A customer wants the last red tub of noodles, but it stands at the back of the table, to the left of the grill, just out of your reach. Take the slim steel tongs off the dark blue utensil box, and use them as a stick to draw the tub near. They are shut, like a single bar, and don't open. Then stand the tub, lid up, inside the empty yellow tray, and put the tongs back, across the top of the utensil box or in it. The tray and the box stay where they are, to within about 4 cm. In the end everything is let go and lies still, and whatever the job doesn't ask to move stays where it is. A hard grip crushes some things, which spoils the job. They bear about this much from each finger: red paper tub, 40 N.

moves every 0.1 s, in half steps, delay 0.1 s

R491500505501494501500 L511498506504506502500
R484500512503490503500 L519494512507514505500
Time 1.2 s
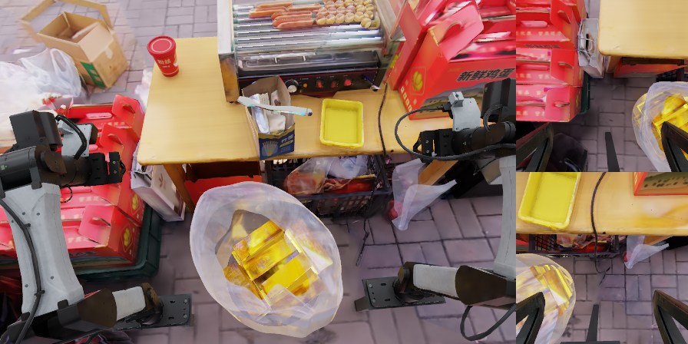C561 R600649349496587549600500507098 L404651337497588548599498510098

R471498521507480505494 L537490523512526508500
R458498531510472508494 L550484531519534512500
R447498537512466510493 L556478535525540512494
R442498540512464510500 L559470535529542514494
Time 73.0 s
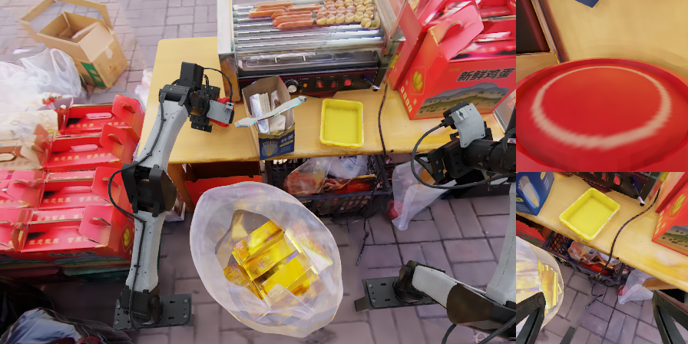C561 R595644345475573564588489546097 L457693416523583551477556420093

L500496503501500501493
L500504503500500500493
L499506501500500500493
L499506501500500500495
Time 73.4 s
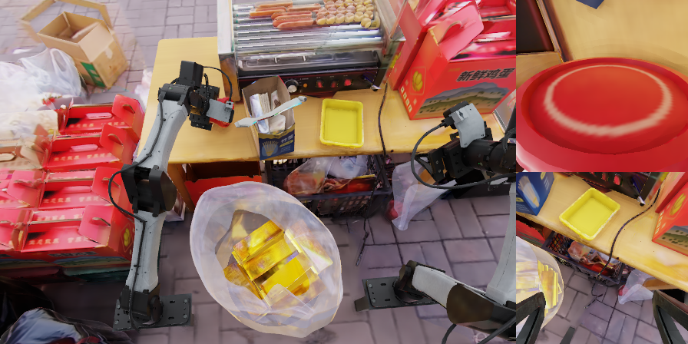C561 R595644345475573564588489546097 L457692416523583552477556421087

L500506503500500500495
L500506503500500500506
L500506503
L500504503
L500504503
L501504501
L499504501
L500504503
L499506501
L500504503
L499504501
L499494496
L498486489
L494468478500500497500
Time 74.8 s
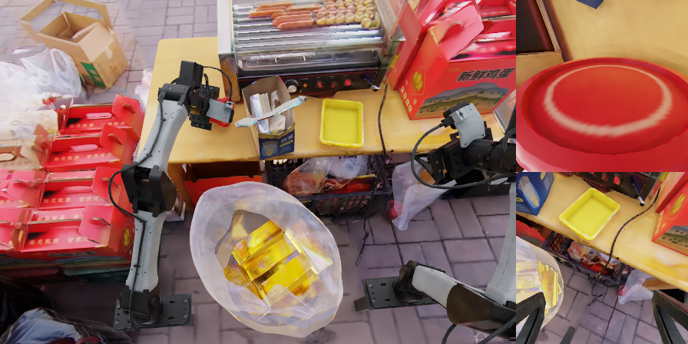C561 R595644345475573564588489546097 L457692416523582552477556421087

L492450467500498497500
L485428454501492486500
L478406444502486476500
L475384437504480466500
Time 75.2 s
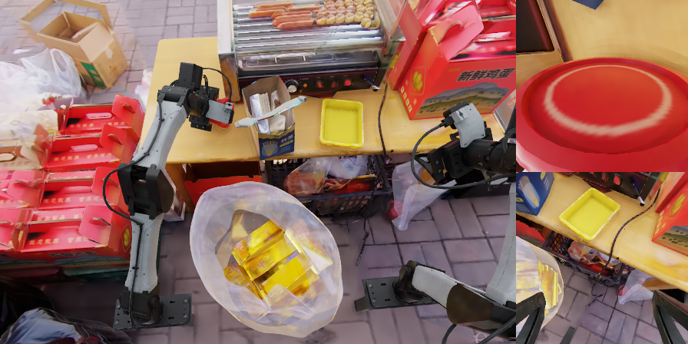C561 R595644345475573564588489546097 L457692413523582552479556420087

L477364442510478458500
L481364471519482464500
L489372494524488473500
L501382507525496480500
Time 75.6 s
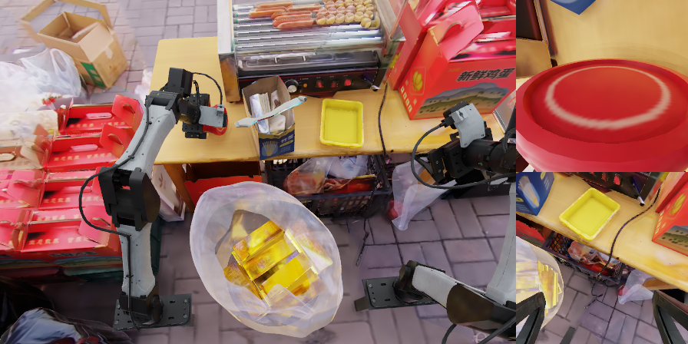C561 R595644345475573564588489546097 L453689404526584548493551414087

L507398505523500484500
L506402503522500485500
L504402504523502487500
L503406503522502488500
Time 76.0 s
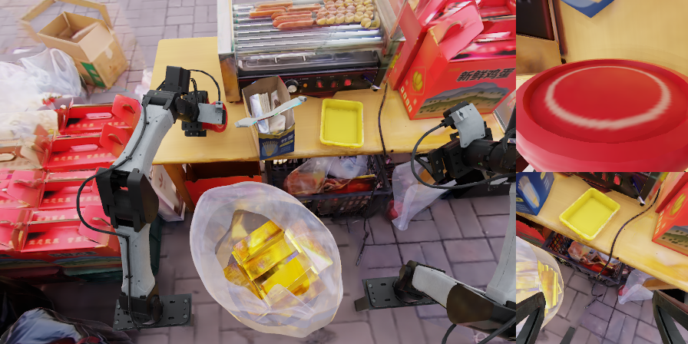C561 R595644345475573564588489546097 L454686404529582550496553415087

L500414503520500492500
L498436504514500495500
L500466506509500498500
L500494503
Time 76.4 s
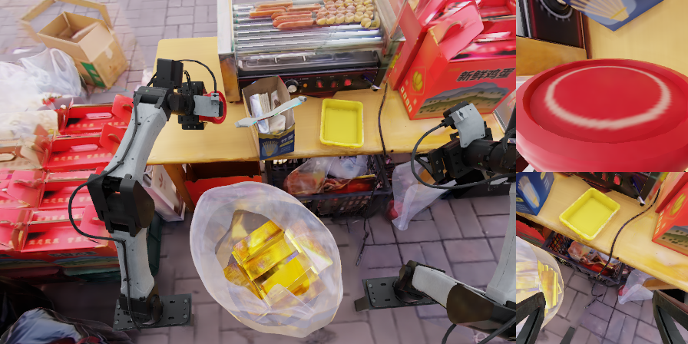C561 R595644345475573564588489546097 L454675405532576557498560420087

L497512500
L497514500
L499514499
L499514499
L499514499
L499514499
L499514499
L499514499
L499512499
L499512499
L500510500
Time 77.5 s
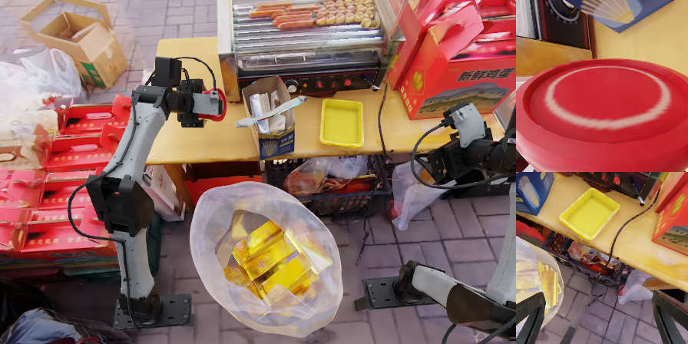C561 R595644345475573564588489546097 L454674405533575557498561421087

L500510500
L500508500
L500508500
L500506500
L500506500
L499496499499496493500
L499484496501492486500
L498464491501486472500
L496432490507482461500
